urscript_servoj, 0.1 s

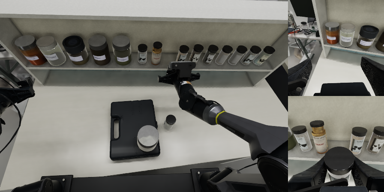R joints 21 90 -45 49 -30 -39, 429 -188 227, 95 4 -31, 5 -100 3, 42. L joints 14 52 -40 -1 17 1, 297 373 310, 88 22 -41, 25 -97 0, 99. Camera 14 -21 694, 51 -5 -86, -5 -100 3
servoj([0.3732, 1.5721, -0.7795, 0.8601, -0.5163, -0.6859]) # right
rq_move(148) # right
servoj([0.2526, 0.9014, -0.6988, -0.0126, 0.3046, 0.0185]) # left
rq_move(1) # left

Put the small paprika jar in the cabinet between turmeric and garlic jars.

servoj([0.3877, 1.5978, -0.8999, 1.1441, -0.4861, -0.9242]) # right
rq_move(255) # right
